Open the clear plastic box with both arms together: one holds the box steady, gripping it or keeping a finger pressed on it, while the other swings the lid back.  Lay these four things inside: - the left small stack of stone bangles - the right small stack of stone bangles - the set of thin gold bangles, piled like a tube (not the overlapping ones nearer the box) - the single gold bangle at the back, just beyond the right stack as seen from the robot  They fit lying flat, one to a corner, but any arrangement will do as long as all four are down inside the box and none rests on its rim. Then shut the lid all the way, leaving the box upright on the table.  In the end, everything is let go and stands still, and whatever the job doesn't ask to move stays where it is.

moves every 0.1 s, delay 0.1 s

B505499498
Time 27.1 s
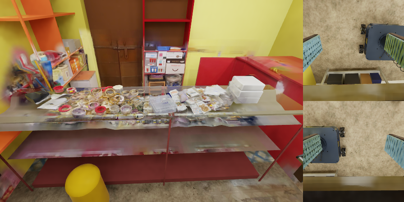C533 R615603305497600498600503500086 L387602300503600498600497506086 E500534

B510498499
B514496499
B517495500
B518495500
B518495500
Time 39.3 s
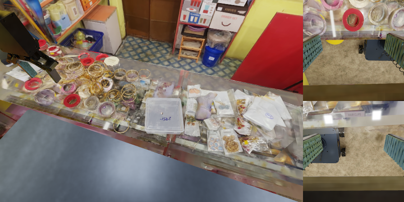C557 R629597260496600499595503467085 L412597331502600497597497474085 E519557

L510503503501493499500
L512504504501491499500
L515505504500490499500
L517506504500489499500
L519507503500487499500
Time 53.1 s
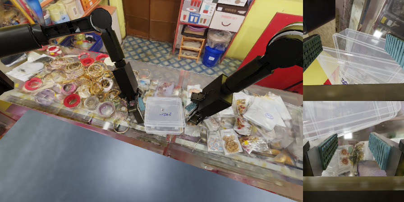C557 R535628315467594513535499594047 L494629311533581450504551586085 E519557

R501497502503501509500
R499497501502500507500 L499500500
R500498501502500507500
R501498501502501506500
R501498501502501505500 L499500500
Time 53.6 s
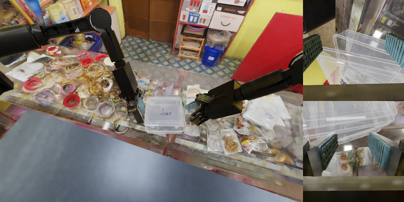C557 R534627316452586519535500594047 L494629311533581451503551586085 E519557

R500498500502500504500
R500498500501500504500 L499500500
R500498501501500504500 L499500500
R500498501501500504500 L499500500
R500498501502500504500 L499499500
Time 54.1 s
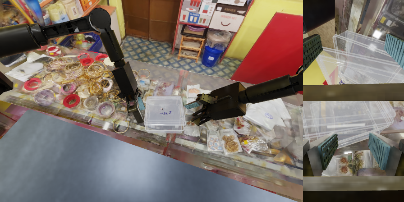C557 R533626316445581521535500594047 L493629312533581451503551586085 E519557

R500498501502500504500 L499499500
R500498500501500503500
hold
hold
hold
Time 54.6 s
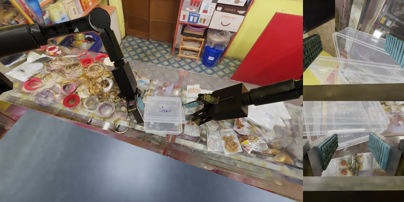C557 R533625316441577523536500593047 L493629312533580451503551586085 E519557

hold
hold
L499501501504499500500
L498501503509497501500
L498500504511497501500
L499500502508498500500
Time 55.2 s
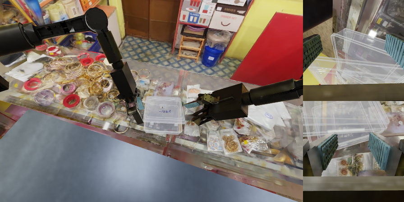C557 R533625316441577523536500593047 L493630312534584458500545590085 E519557

L499501503508498500500
L498501503509497501500
L498500503510497501500
L499500503508498500500
L499500503509498500500
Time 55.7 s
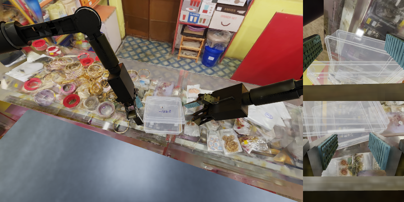C557 R533625316441577523536500593047 L492630313534590474495529595085 E519557

L498500502510497501500
L498500502510497501500
L499500503508498500500
L499500502508498500500
L499500503510497500500
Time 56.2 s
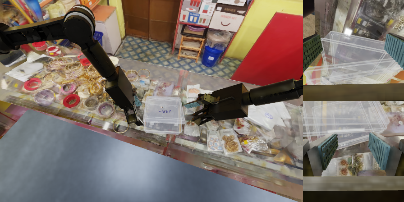C557 R533625316441577523536500593047 L491630314534594491489513599085 E519557

L500500504509498503500
R500502501 L500502503505499502500
L499500499503500498500
R500498500 L500500500503499500500
L499502500504499498500
